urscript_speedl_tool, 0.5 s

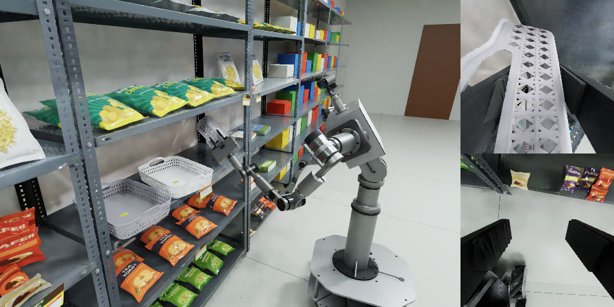R 433 1038 1892, -29 95 15, 38 -3 92, 72. L -86 447 1523, -52 -50 69, 73 -68 6, 49. Base. Head 26 32. Camera 615, 0 34 94, 100 0 0

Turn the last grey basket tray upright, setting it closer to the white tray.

speedl(in_tool([0.000, 0.000, 0.000, 0.00, 0.00, 0.00]), a=5) # right
rq_move(0) # right
speedl(in_tool([0.010, 0.044, -0.032, -0.26, 0.14, 0.46]), a=5) # left
rq_move(236) # left
set_base([0.000, 0.000, 0.000])
set_head([0.00, 0.00])
